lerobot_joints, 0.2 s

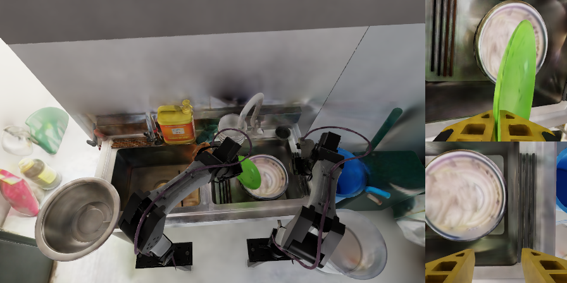R joints -30 77 61 -54 -11 -29, 269 -329 328, 39 1 -92, 2 -100 0, 38. L joints -44 91 69 -39 7 -57, 268 -75 325, 27 -42 -87, 14 -87 47, 2. Camera -101 11 1140, 53 0 -85, -5 -100 -2
{"right_j1.pos": -30.1, "right_j2.pos": 77.2, "right_j3.pos": 61.2, "right_j4.pos": -54.3, "right_j5.pos": -11.3, "right_j6.pos": -29.4, "right_grip.pos": 41, "left_j1.pos": -44.1, "left_j2.pos": 90.9, "left_j3.pos": 69.5, "left_j4.pos": -39.1, "left_j5.pos": 6.7, "left_j6.pos": -57.5, "left_grip.pos": 2}

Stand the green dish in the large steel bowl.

{"right_j1.pos": -34.6, "right_j2.pos": 71.6, "right_j3.pos": 67.5, "right_j4.pos": -66.7, "right_j5.pos": -13.9, "right_j6.pos": -32.6, "right_grip.pos": 53, "left_j1.pos": -39.5, "left_j2.pos": 78.8, "left_j3.pos": 66.7, "left_j4.pos": -48.3, "left_j5.pos": 1.7, "left_j6.pos": -64.1, "left_grip.pos": 0}
